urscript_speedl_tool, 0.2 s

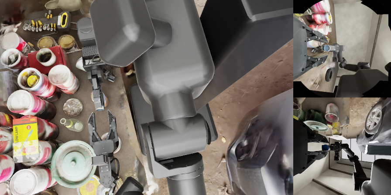R -187 744 166, 17 0 -99, 1 -100 0, 31. L -179 745 139, -17 -1 99, 99 0 17, 57. Camera 1175, 0 96 26, 100 0 0

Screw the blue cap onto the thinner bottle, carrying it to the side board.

speedl(in_tool([-0.004, 0.000, -0.036, 0.02, 0.18, -0.18]), a=5) # right
rq_move(255) # right
speedl(in_tool([-0.040, 0.015, -0.100, 0.19, -0.11, -0.04]), a=5) # left
rq_move(97) # left
